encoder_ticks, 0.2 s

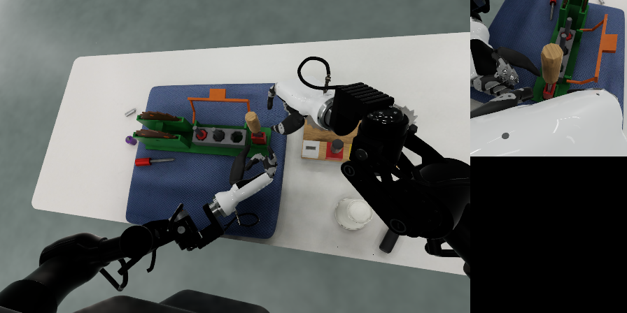R joints 53 -30 38 86 -78 30 -18, 444 -71 208, -20 68 -70, 96 29 1, 39, tips -36 117 223, -30 171 204, -40 120 159, -60 125 150, -80 130 142. L joints -21 4 -20 -81 -113 -17 9, 405 -35 113, 94 0 -35, 0 -100 1, 41, tips 36 116 225, 31 173 207, 41 123 159, 61 128 151, 82 135 145. Camera 228 -136 745, 22 23 -95, 14 -97 -20
2647,1712,2478,3023,1156,2388,1838,39,-36,117,223,-30,171,204,-40,120,159,-60,125,150,-80,130,142,1808,2094,1822,1123,767,1860,2151,41,36,116,225,31,173,207,41,123,159,61,128,151,82,135,145

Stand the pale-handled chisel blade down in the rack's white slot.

2644,1720,2479,3023,1165,2379,1830,45,-36,117,223,-30,171,204,-40,120,159,-60,125,150,-80,130,142,1802,2098,1824,1122,764,1856,2153,46,36,116,225,31,173,208,41,123,159,61,128,151,82,135,145
